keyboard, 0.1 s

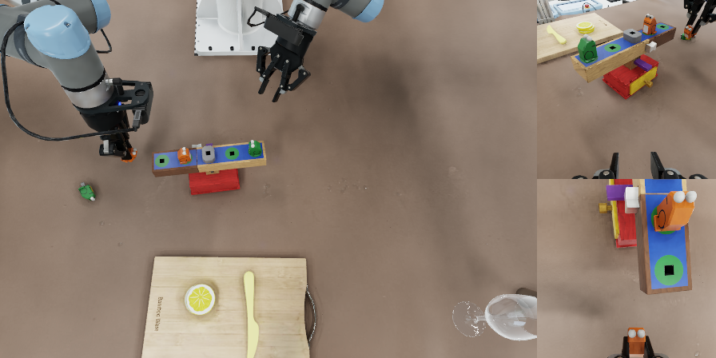R -285 710 366, 5 99 -15, 4 -15 -99, 18. L 29 715 533, -39 73 -56, -82 0 57, 38. Camera 803, 4 92 39, 100 -4 0

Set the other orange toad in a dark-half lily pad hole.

R> d4 r11 s1 i1 l3 x18 L> x1
